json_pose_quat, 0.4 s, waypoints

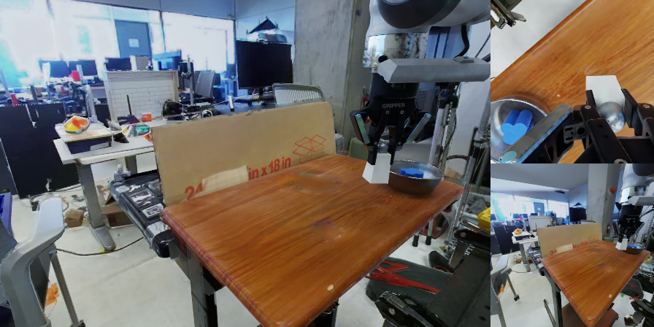R 494 -68 102, 1 -1 -100, 58 81 0, 31. Camera 260 419 263, 76 -55 -34, -59 -81 -1
{"arm": {"position": [0.494, -0.068, 0.102], "rotation": [0.008, 0.307, 0.952, 0.000], "gripper": 0.031}}

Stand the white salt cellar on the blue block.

{"arm": {"position": [0.487, -0.159, 0.117], "rotation": [-0.001, 0.302, 0.953, -0.003], "gripper": 0.000}}
